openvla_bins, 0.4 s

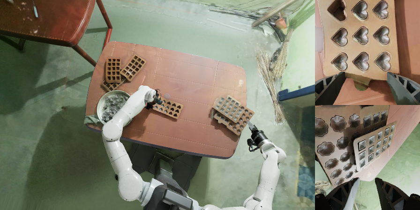R 618 123 1175, -20 -67 72, -57 -51 -64, 29. L -23 -19 1313, 18 23 95, -43 89 -14, 62. Camera 1318, 0 -15 -99

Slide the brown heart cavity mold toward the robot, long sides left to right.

128 128 128 128 128 128 89 115 122 121 128 128 129 191
